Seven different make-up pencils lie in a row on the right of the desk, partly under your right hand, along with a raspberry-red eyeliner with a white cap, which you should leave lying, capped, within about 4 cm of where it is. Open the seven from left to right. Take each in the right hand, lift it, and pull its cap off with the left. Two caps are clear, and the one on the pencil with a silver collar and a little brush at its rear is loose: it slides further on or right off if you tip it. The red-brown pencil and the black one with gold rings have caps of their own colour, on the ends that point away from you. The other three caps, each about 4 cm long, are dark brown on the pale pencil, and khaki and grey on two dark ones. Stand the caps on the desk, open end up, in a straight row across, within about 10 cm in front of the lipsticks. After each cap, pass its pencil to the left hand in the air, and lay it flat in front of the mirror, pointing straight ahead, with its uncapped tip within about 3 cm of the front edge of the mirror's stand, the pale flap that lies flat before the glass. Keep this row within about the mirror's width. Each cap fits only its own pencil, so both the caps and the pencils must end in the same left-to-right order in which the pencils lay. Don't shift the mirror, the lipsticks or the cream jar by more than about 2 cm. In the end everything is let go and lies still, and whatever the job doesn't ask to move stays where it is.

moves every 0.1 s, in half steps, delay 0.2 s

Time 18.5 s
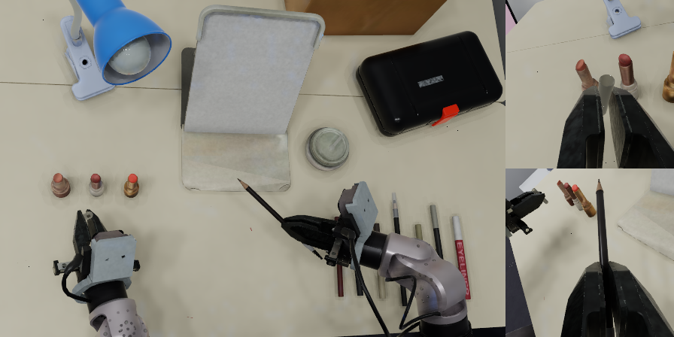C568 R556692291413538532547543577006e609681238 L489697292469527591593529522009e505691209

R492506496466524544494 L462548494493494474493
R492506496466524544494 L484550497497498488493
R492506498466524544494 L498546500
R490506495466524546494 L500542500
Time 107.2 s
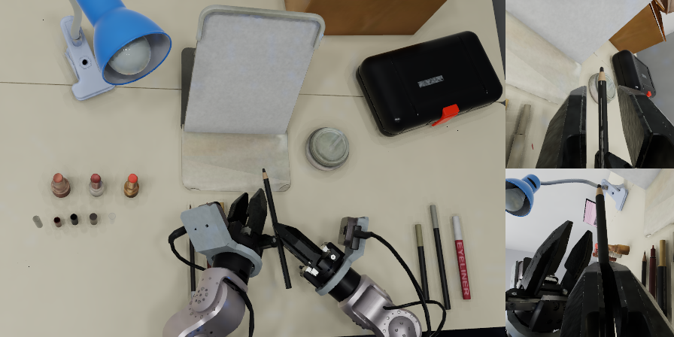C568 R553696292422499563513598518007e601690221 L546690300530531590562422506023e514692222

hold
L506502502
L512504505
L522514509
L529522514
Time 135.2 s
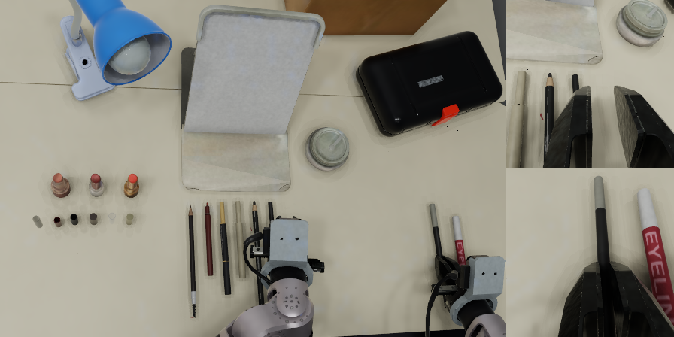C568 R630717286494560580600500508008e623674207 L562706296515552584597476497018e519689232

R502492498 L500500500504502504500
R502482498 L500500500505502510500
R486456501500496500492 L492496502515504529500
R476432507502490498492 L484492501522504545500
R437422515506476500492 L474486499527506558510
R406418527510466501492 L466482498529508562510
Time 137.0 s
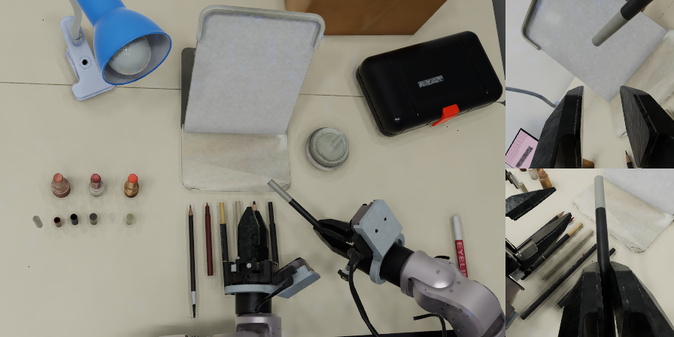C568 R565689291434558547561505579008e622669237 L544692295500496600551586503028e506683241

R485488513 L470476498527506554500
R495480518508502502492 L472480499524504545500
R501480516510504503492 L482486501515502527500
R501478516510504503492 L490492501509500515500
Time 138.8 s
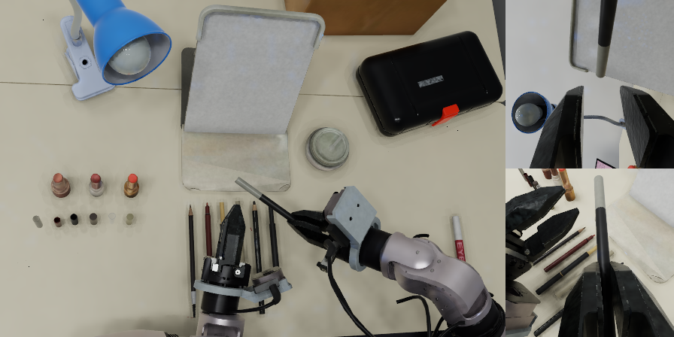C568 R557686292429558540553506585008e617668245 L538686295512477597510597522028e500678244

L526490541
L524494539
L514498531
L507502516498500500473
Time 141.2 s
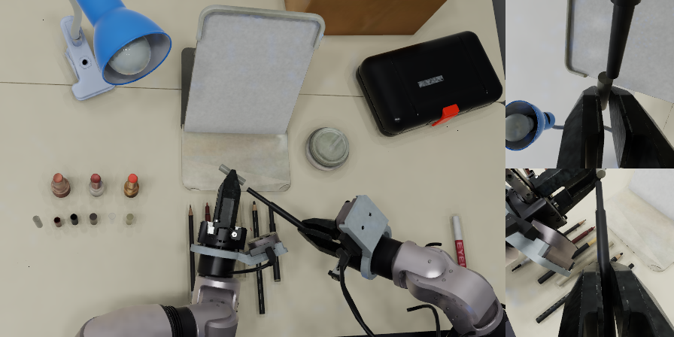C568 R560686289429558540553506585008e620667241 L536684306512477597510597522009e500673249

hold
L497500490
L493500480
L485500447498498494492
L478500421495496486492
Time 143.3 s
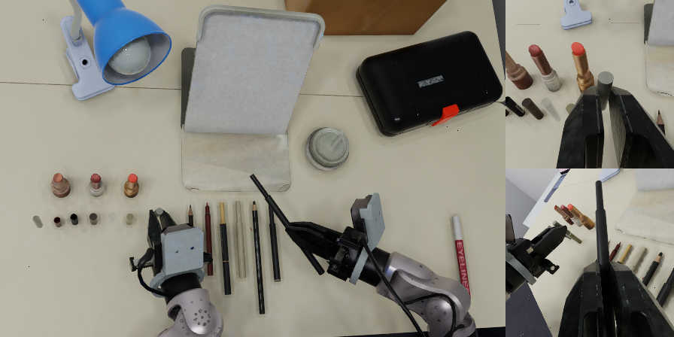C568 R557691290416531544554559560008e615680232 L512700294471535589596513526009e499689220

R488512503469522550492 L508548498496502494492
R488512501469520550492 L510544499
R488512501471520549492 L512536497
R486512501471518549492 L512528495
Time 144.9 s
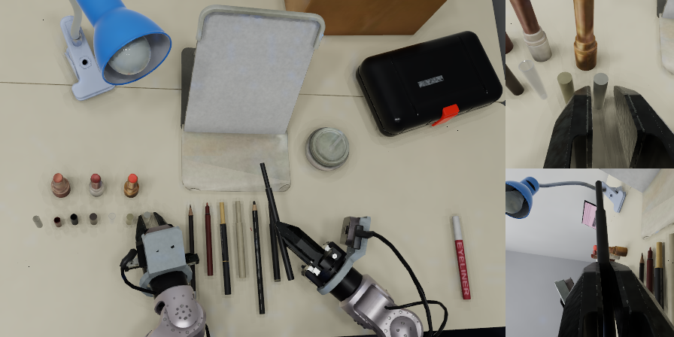C568 R554696292423500563514598517008e602690221 L511712295474542587596501528018e501690217

hold
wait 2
L503496490
L505490482
L522470463500502494500
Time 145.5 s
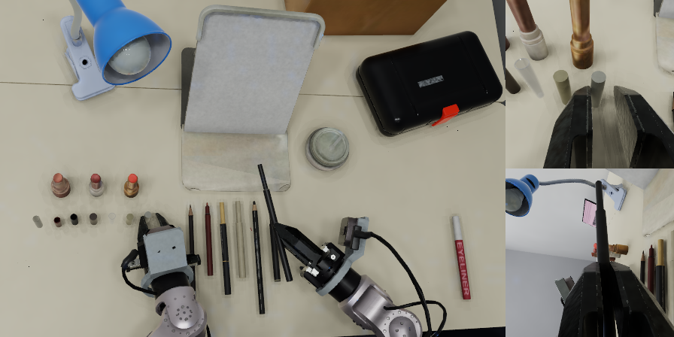C568 R553696292422500563514598517008e602690221 L511712295475542587596500527018e501690216

L533452452501502488500
L561442473504508464500
L580440502507514444500
L593444529508518428506
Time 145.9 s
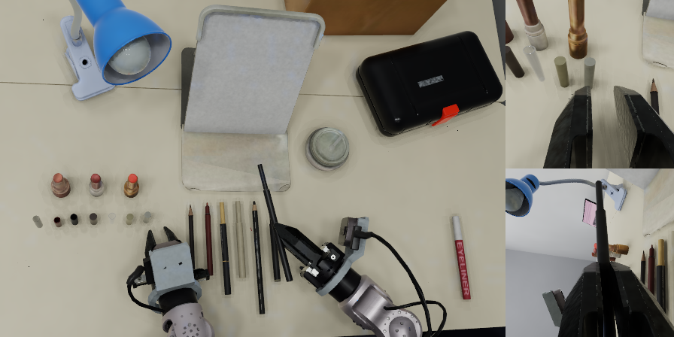C568 R553696291422500563514598517008e602690221 L516707289479544587596494526018e501690213

L594446539510520424506
L596450543508520422500
L592454543506518422500
L578462536505516434500
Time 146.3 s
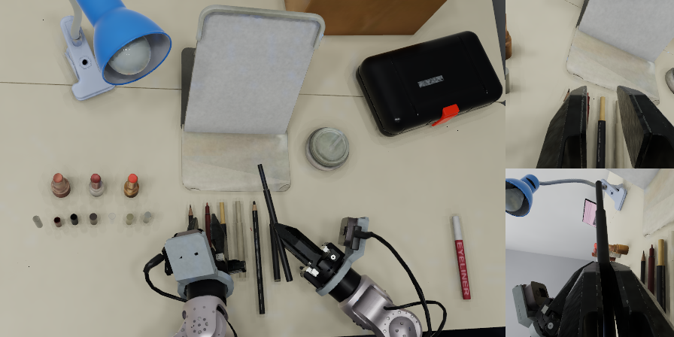C568 R553696291422500563514598517008e602690221 L530698292502542591590460517023e506691216

L563470529503512446500
L537484516502508468500
L520492507501504484500
L506498500
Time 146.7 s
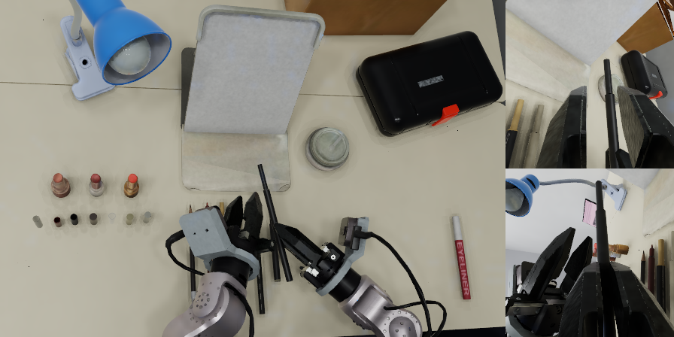C568 R553696291422500563514598517008e602690221 L544691300528532591565425507023e513692221

L506498500
L506498500
L506500500
L504498500
L504498500
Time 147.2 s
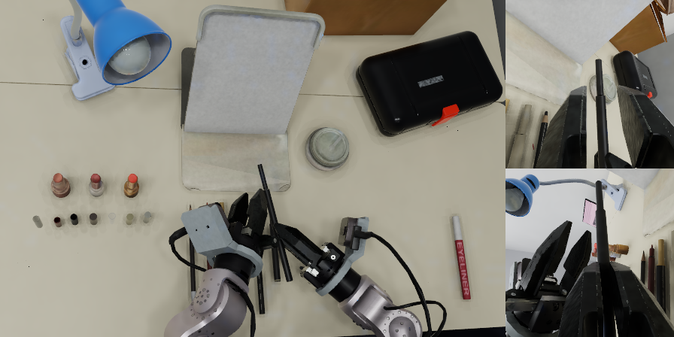C568 R553696291422500563514598517008e602690221 L546690300530531590562422506023e514692222

hold
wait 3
L506504500
L510508503
L522518507
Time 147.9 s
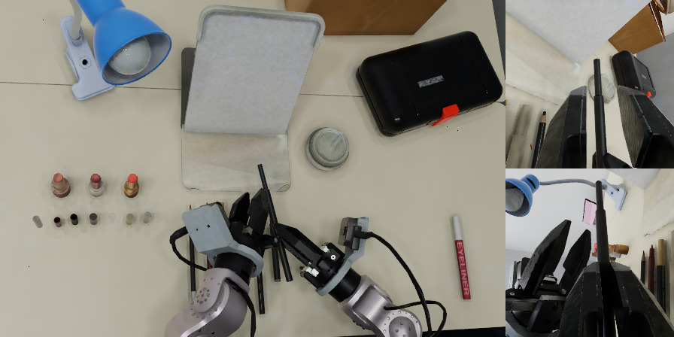C568 R553696291422500563514598517008e602690221 L546690300530530590562421506023e514692222

L529528512
L525526511
L518520507
L508510504500500504477
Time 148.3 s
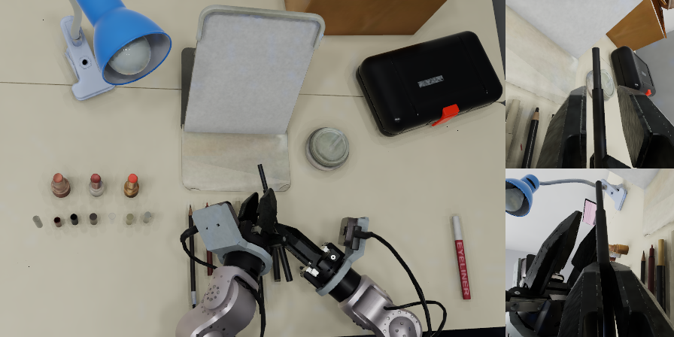C568 R553696291422500563514598517008e602690221 L550693302531530590561421506023e517692222

L504504502500500502477
L500502502502500502490
L500502500502500502493
L498500500502500502493
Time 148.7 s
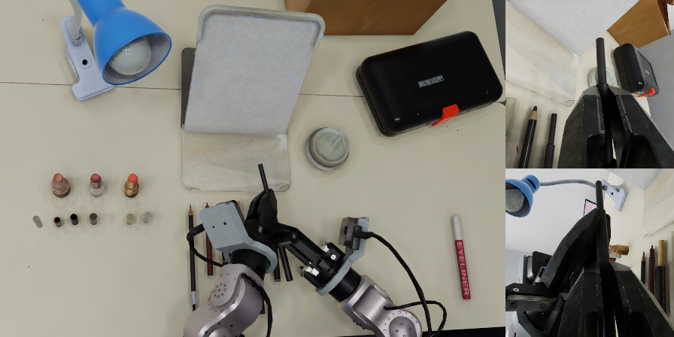C568 R554696292422500563514598517008e602690221 L552695302531531590561421506008e518692223

L498500500500500502493
hold
R500500500500500500514
R500500500500500500508
R500500500500500500505
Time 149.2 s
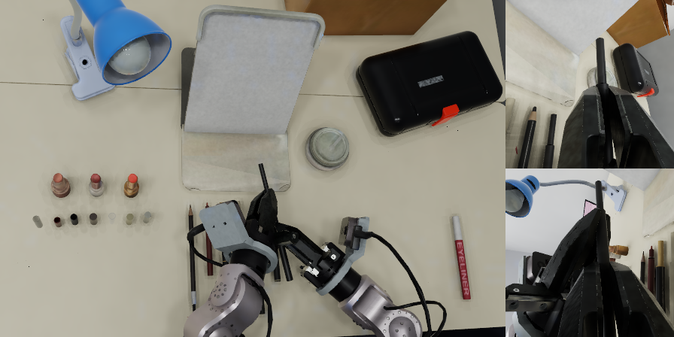C568 R554696292422500563514598517009e602690221 L552695302531530590561421506008e518692223

hold
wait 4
R518496505502500498500
R534494508
R560492505511498481500
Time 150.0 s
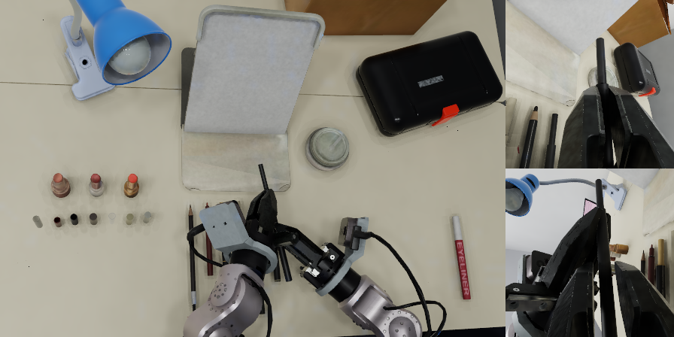C568 R554696291422500563514598517017e602690221 L552695302531531590562422506008e518692223

R576492504518498465500
R584494496531494444500 L502502498500500502493
R581498490538492432500 L504506498498500506493
R579502486540492426540 L521524489491506526493
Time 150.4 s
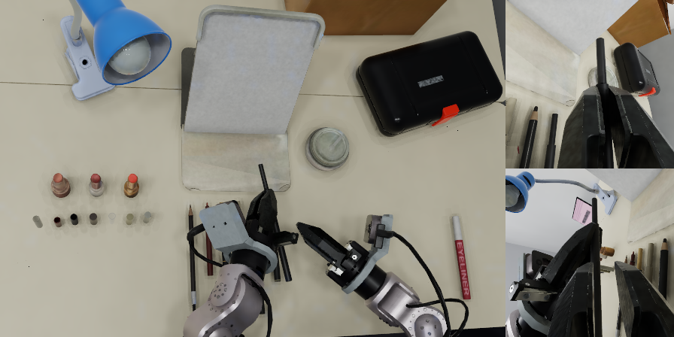C568 R564695292421507561528593525017e610687222 L552695302531531590562422506008e518692223

R579500488542492424540 L537540480484510543493
R554494497531496450529e529474485 L533536482486510535493e507496518
R556494499531496450510 L535546478482510545493
R540494502522500467500e515484487 L523534483486506531493e505494520
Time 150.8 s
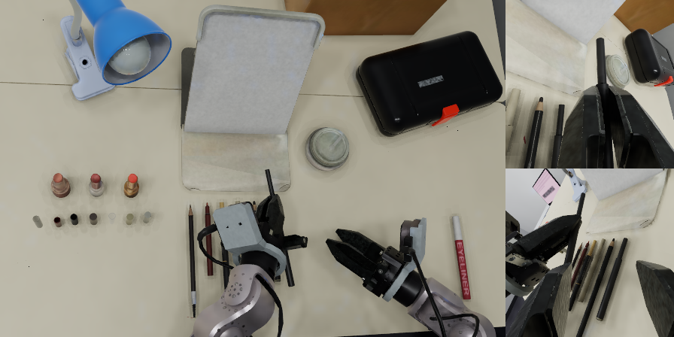C568 R575697289424526559557570543049e619680219 L555697301529538588571430507008e518691225

R530496504513502477500e510488493 L517524489491504520493e499496516
R514492509506504494500e502498500 L500514494496500506493e487498509
R542496502518500471500 L523530485487506525493
R542498502518500471500e515482487 L523528485487506525493e511492523
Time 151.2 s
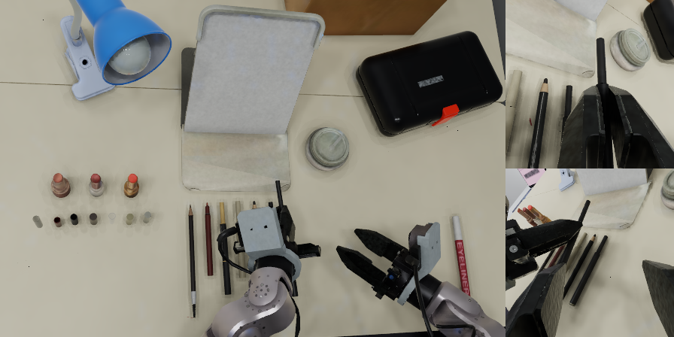C568 R581696288428534560568550553058e622677217 L559702298524549584583446508008e519690228

R532494504513502477500e511486491 L519520489491506518493e505492520
R540492502522500467500 L513532489489504523493
R540496502518500469500e513482487 L513524491489502517493e507492516
R532494506513502479500e508488492 L508518494493502512493e501494514
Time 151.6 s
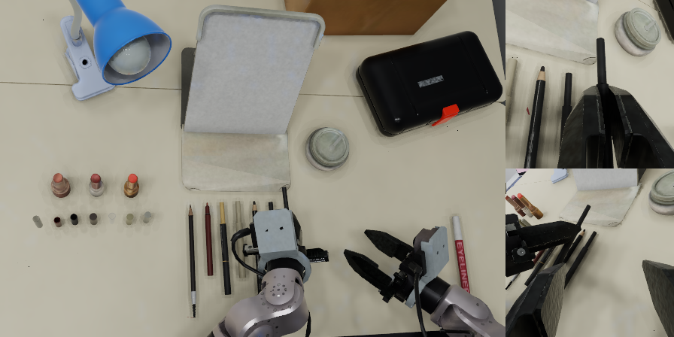C568 R585697287431539562573537558058e624675215 L562705297520556580590457508008e520689232

R542492504522500467500 L513528489489504519493
R554494501524498457500 L513536491491502518493
R556492501526498453500 L510546493491502514493
R536488508519500473500e507486490 L498532498498500506493e500500500
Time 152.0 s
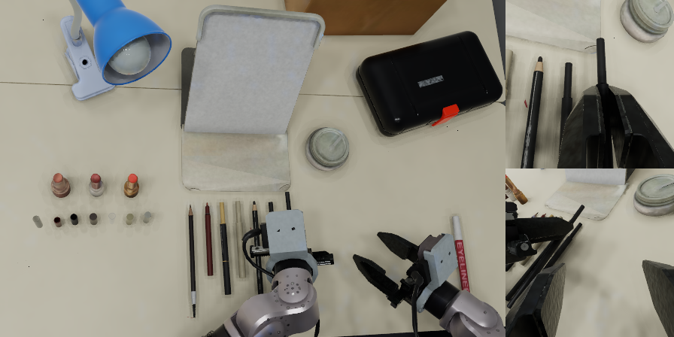C568 R589697286436543564576524561058e626672213 L564708296516560578593465508008e521688235

R524490507513502487500 L498524500
R516492509506502494500 L500520500
R516494507502504494500 L500516502
R516496507502504494500 L498510504
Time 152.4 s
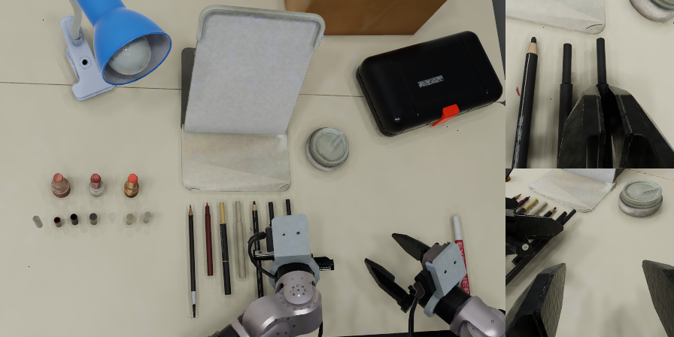C568 R594697285442547567576503564058e627670210 L565714294515564576595470507008e522687235

R516496507502504496500 L498504502500498500514
R512496507 L498502502500498500510
R510498505 L500502502500498500507
R506500502
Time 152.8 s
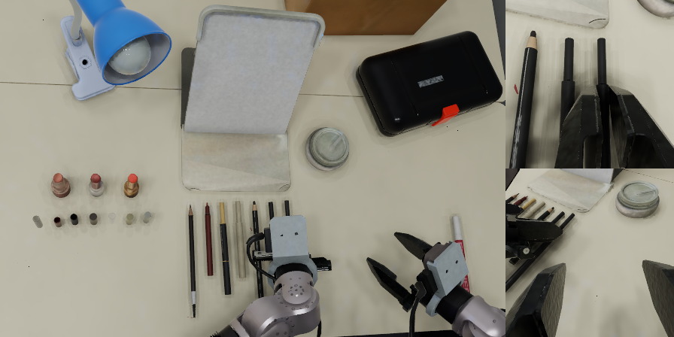C568 R595696286443547567577502564058e627669210 L565716294514564576595471507014e522688235

hold
hold
hold
hold
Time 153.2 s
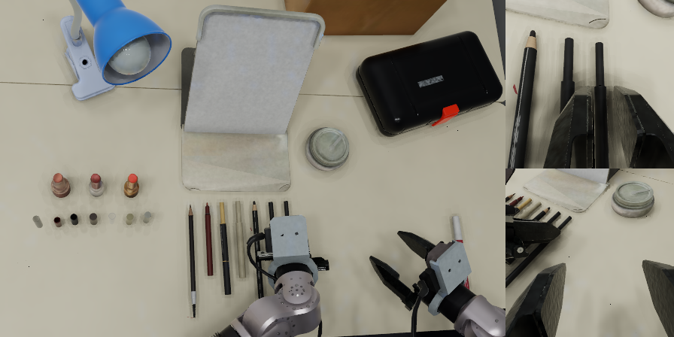C568 R596696286444547568578501563058e627669210 L565716295514564576595471507018e522688235

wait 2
L502490500504502500500
L502480502510504501500
L508456504522510501500
L510438507532514502500
L496444500526516503540
L480456493518516505540
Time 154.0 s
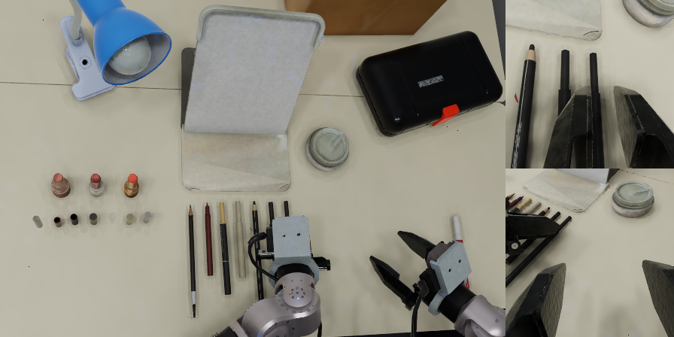C568 R596696286444547568577501563058e627669210 L565713295515560579595471505018e521688235

L445464475511524511529
L416466462507532516509
L396458452507538518500
L405448449509544515500
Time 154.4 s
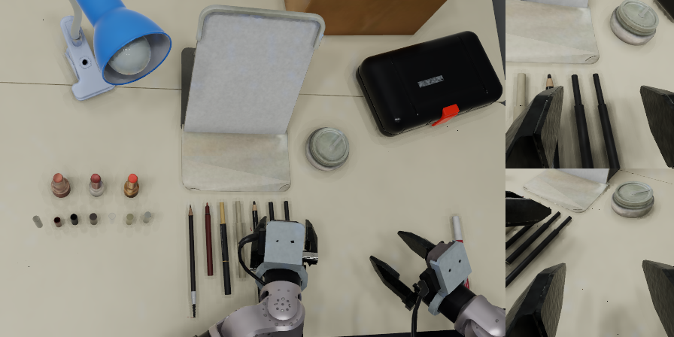C568 R596696286444547568577501563058e627669210 L558705294521550584597477489059e510687234

L403448447509542515500
L396450450509540519500
L410448455509538515500
L414450465509534513500
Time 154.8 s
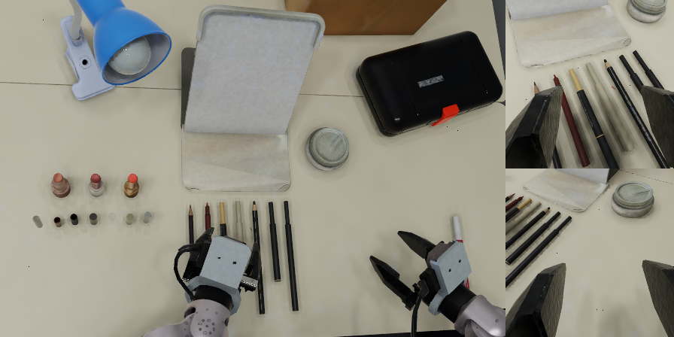C568 R596696286444547568577501563058e627669210 L537699285534551579594491466060e486677227

L451458481510522505500
L476464501510512501500
L495474510510504499500
L490488507
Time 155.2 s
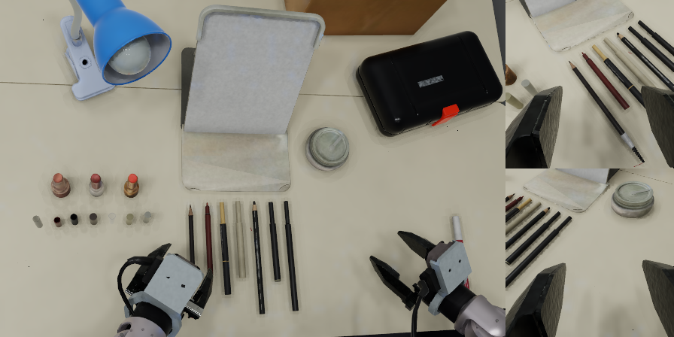C568 R596696286444547568577501563058e627669210 L524694278544553573586499449060e473660216

L490494505
L492494506
L492496506
L492496506
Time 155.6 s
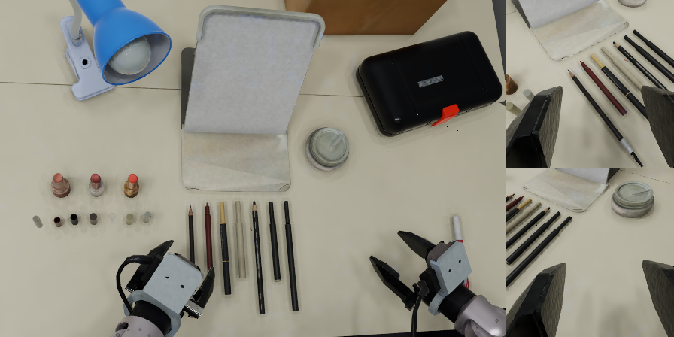C568 R596696286444547568577501563058e627669210 L524692278546550573585499448060e473659215

L492496506
L494498504
L496500502
hold
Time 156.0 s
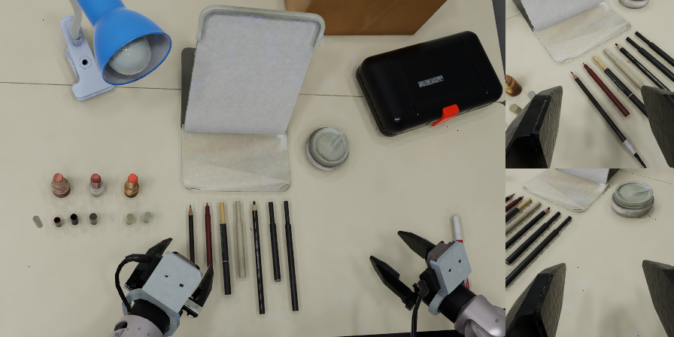C568 R596696286444547568577501563058e627669210 L524692279545550574586500448060e472659215

hold
hold
hold
hold
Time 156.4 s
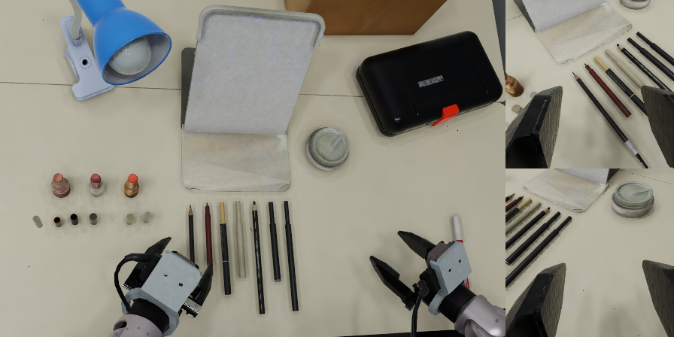C568 R596696286444547568577501563058e627669210 L523692279545550574586501448060e472658215

hold
hold
hold
hold
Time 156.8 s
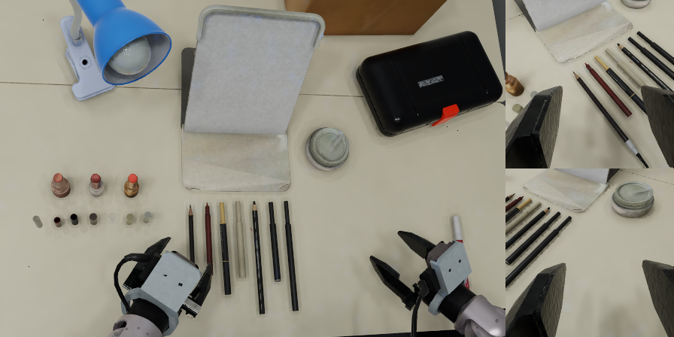C568 R596696286444547568577501563058e627669210 L523692279544550574586501448060e472658215

hold
hold
hold
hold
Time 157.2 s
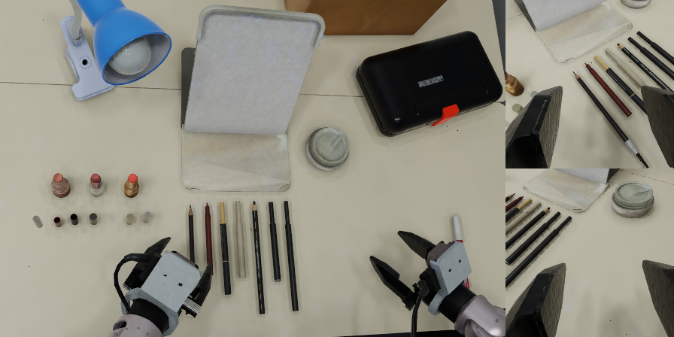C568 R596696286444547568577501563058e627669210 L523692279544550574586501448060e472658215

done
